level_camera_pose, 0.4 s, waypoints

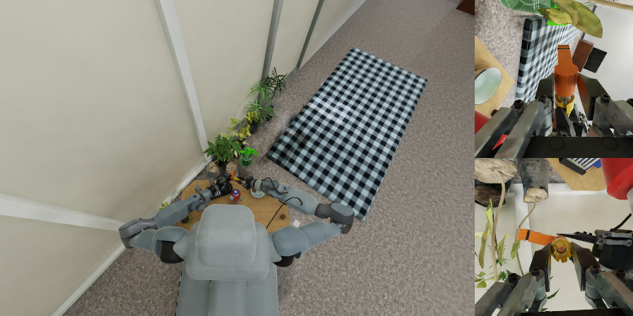R 20 1241 419, -78 49 38, -47 -7 -88, 23. L -24 1251 439, 71 28 64, -3 -90 43, 24. Camera 1557, 2 91 42, 100 -2 0
R505810355422549538453493412023 L494813360571528564497410543024

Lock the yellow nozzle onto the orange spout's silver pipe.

R503811356422549538453493412000 L494813360571529564497410543000
